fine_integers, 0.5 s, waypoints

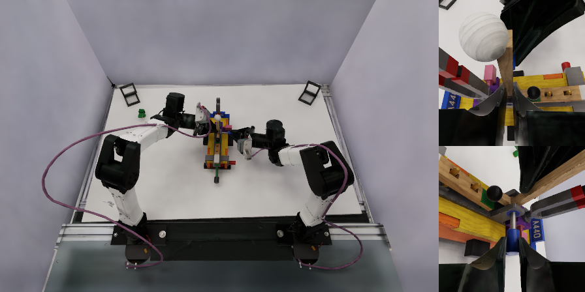R 372 -51 124, 27 95 -16, 59 -3 81, 15. L 375 18 159, 2 -97 -26, -98 4 -20, 10. Camera -184 -1 961, 51 1 -86, 0 -100 -1
37168,-5062,12404,-9621,-20317,-18789,1534,37507,1794,15866,12870,-15658,12194,978

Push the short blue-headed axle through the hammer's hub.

37144,-4020,12488,-9439,-20289,-18851,0,37447,1757,15919,12867,-15661,12211,0
